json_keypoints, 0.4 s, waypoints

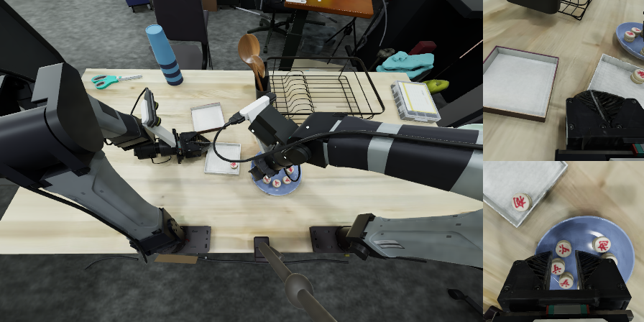R 213 -13 42, 19 17 -97, 65 -76 -1, 36. L 308 178 31, 31 -90 -30, -92 -36 12, 0. Camera 21 65 525, 40 -1 -92, 0 -100 2
{"right": {"points": [190.5, -32.8, 158.0, 195.0, 8.7, 42.0, 231.4, -34.2, 41.7]}, "left": {"points": [270.4, 285.9, 67.0, 298.6, 174.2, 31.8, 317.1, 181.5, 29.4]}}

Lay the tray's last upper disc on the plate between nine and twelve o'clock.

{"right": {"points": [203.1, -2.2, 188.6, 196.8, 40.9, 73.2, 245.0, 11.2, 73.3]}, "left": {"points": [267.0, 286.1, 63.8, 294.5, 175.1, 26.2, 313.0, 182.4, 23.5]}}
